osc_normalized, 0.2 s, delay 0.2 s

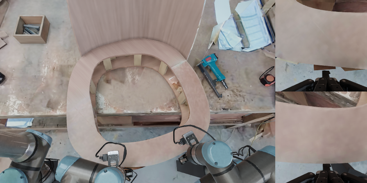R 84 -261 145, 0 0 -100, 42 -91 0, 0. L 18 50 145, 0 -1 -100, 5 -100 1, 0. Camera 80 -16 999, 34 -3 -94, -3 -100 2

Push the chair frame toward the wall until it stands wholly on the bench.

[0.002, 0.001, -0.002, 0.000, 0.000, 0.000, 1.00, -0.003, -0.001, -0.002, 0.000, 0.000, 0.000, 0.99]
